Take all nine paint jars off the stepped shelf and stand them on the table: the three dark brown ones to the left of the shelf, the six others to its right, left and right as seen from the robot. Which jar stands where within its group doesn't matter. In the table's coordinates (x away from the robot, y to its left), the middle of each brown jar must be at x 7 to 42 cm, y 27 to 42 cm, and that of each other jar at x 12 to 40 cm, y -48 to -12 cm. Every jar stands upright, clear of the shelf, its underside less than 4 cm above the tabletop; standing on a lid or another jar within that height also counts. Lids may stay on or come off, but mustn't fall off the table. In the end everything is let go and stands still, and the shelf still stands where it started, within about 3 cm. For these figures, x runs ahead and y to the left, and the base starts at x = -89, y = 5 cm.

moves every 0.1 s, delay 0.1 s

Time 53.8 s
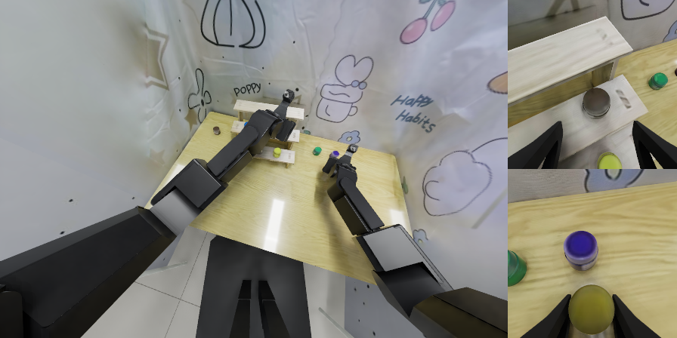C562 R594638331536564568588500453034e598599227 L529599347547564561579499439059e446592274

R499504497 L505497501
R499504496 L505497501
R499503497 L505497500
R499502498 L505498499
L505498499
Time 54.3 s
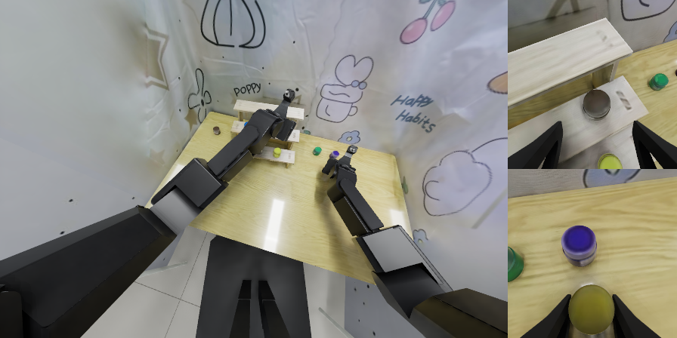C562 R594639330536564568588500453034e598599227 L530599347547564561579500439059e446591275

L502499500
hold
hold
hold
R500499500500500500527 L504507505
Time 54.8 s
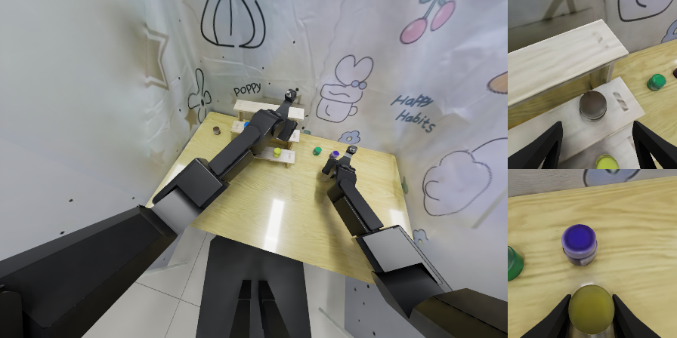C562 R594639330536564568588500453034e598599227 L531599347547564561579500439059e448591275

R500499500500500500527 L508515511
R500499500500500500518 L512524515
L513528516
R500498500 L510526514
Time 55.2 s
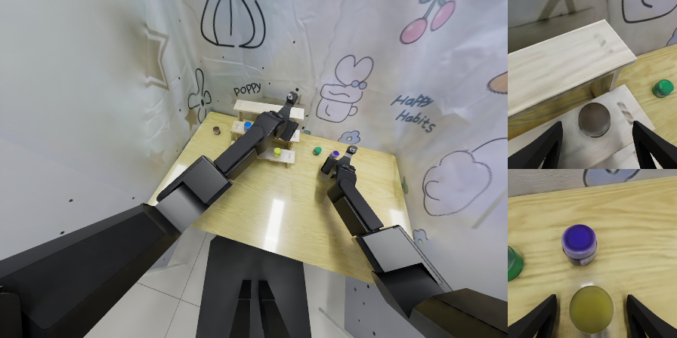C562 R594639330536564568588500453060e598599227 L535605353548562562579501439059e451590277

R499497499 L507523511
R498490497 L504513506498500501495
R497483495 L502505501498500501495
R495473494 L502499499499500499490e496495505
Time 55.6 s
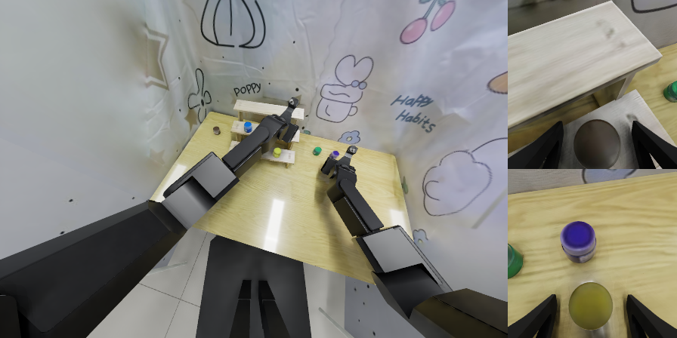C562 R593638328536566566588501452060e598599226 L537611356546564562580501439055e454589279

R495471494502498499500 L502498499500500499490e495495505
R496473496503498498500 L498499500501501501490
R496478496502498498500 L494501501500500500490
R495487497 L493501501500499500490
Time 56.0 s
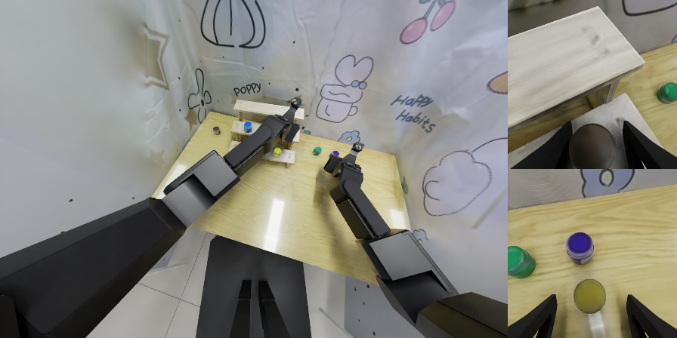C562 R592630326536565567587502452060e600598225 L539610355547564561579500438039e454588280

R497487497 L495501500499499500490
R498489496 L498501499499500500490
R497487497 L498501500500500500495
R497488497 L498501500500500500495
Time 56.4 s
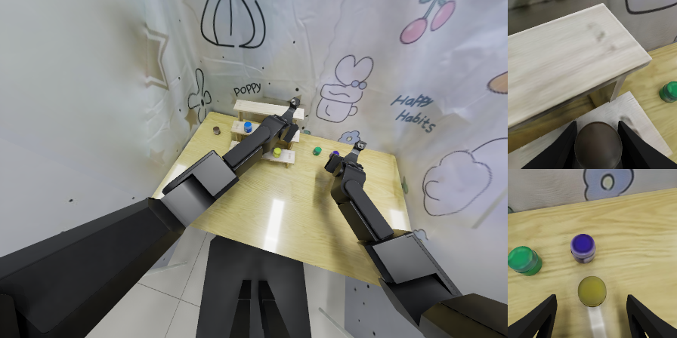C562 R592627325536565567588502452060e601598225 L538611356547563561579500439034e453588280

R497488497 L498501500499500500495e495495505
R497488497 L500500499499500500505e496494505
R498489498
R498492499
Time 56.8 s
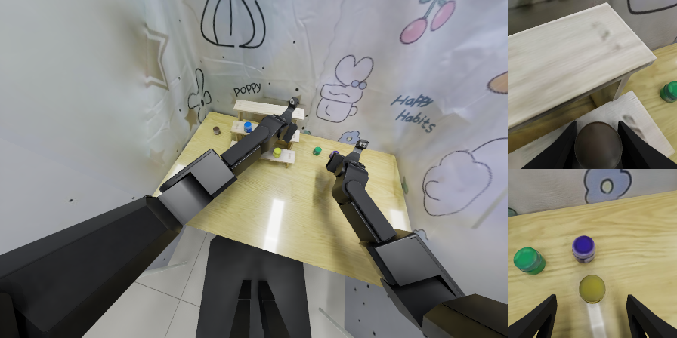C562 R591624324536565567588502452060e601597225 L537611356547564561579500439034e452587281

R498495499
R499496499
R499496499
R499496499
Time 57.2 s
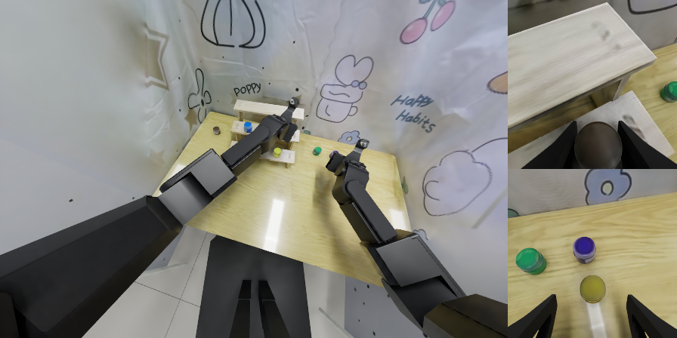C562 R591624324536564568588501452060e602597225 L537611356547564561579500439034e452587281

R499497500
R499498500
hold
hold
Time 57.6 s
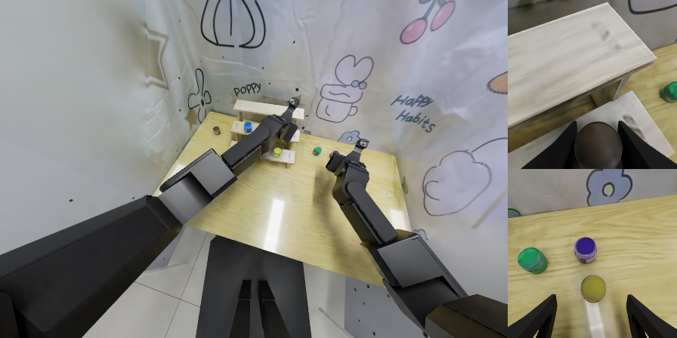C562 R591623324536564568588501453060e602597225 L537611356547564561579500439034e452587281

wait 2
L499493498
L497488497
R500493500 L494477494
R500488500 L492465493
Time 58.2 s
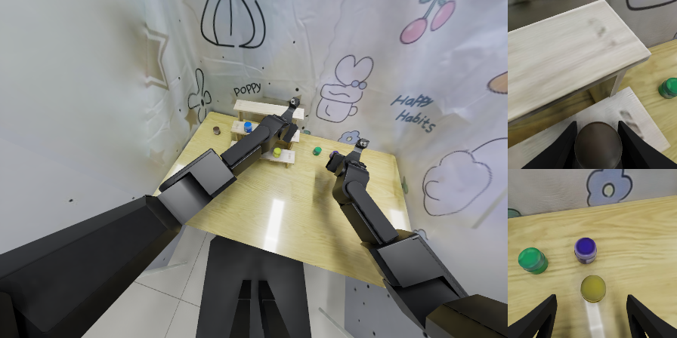C562 R591623324536564567588500453060e603596225 L536609354545566559579500439034e450587281

R497477503 L480457494503500498500
R495469504501498500500 L467455498504500497500
R485459508502495501500 L444467508504496498500
R480451511503494500500 L431479515503493498500
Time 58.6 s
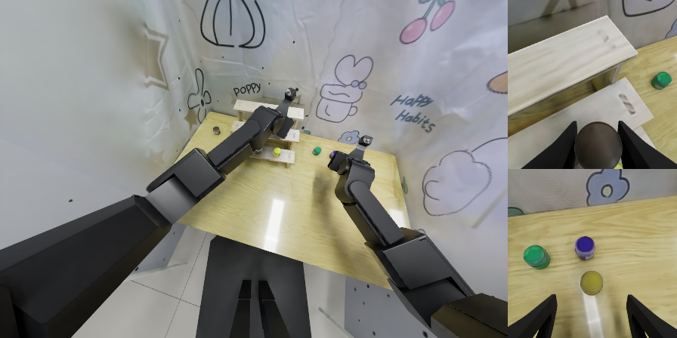C562 R589615322535566566589498455060e605594228 L525598351546566560579501439034e440586280

R462453515503489501500 L428488515502490498500
R450458517503485501500 L428490515502487499500
R443469518503483501500 L431495511501485499500
R441478518502482501500 L430495511501483499500
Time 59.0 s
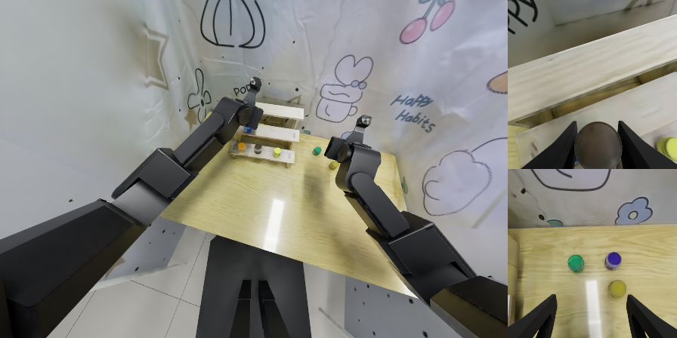C562 R574600328523565573596498471060e605592238 L497596358536565567588501452034e425585275

R437489516501481502500 L430498512502482499500e478504477
R439492516501482502500e476506522 L429502512502482499500e481505477
R440497516500482502500e473506522 L432515511501482499500
R439500517500483502500 L432524512501483500500
